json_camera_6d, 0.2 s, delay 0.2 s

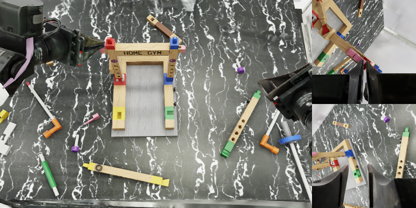R 257 -40 615, -7 -59 80, 70 54 46, 31. L -139 -145 639, 41 -37 83, 23 -84 -49, 0. Camera 803, 2 -34 -94
{"right": {"position": [0.257, -0.040, 0.615], "rotation": [0.708, -0.597, -0.377, 0.702, 0.543, 0.460], "gripper": 0.031}, "left": {"position": [-0.139, -0.145, 0.639], "rotation": [-0.884, -0.389, 0.260, 0.227, -0.843, -0.488], "gripper": 0.000}}

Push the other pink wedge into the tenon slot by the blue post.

{"right": {"position": [0.257, -0.040, 0.615], "rotation": [0.708, -0.597, -0.379, 0.703, 0.543, 0.459], "gripper": 0.030}, "left": {"position": [-0.163, -0.149, 0.614], "rotation": [-0.885, -0.398, 0.241, 0.257, -0.851, -0.458], "gripper": 0.000}}
